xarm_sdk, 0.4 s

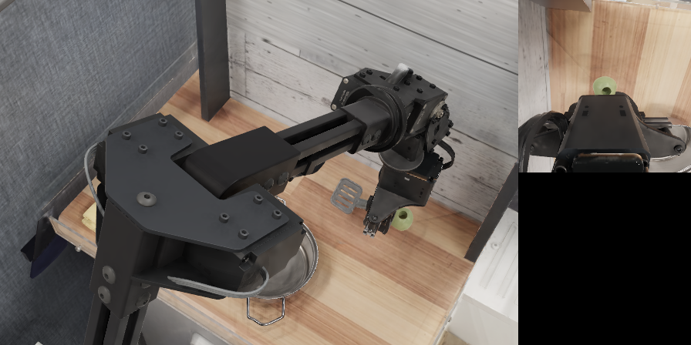R 358 -54 47, 0 1 -100, -99 -12 0, 18. Camera 0 -150 615, 47 32 -82, 56 -83 0
arm.set_servo_cartesian([357.8, -53.9, 46.7, -179.7, 0.7, -83.3])
arm.set_gripper_position(299)

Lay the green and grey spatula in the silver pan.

arm.set_servo_cartesian([336.5, -39.3, 56.7, -180.5, 4.4, -78.9])
arm.set_gripper_position(67)
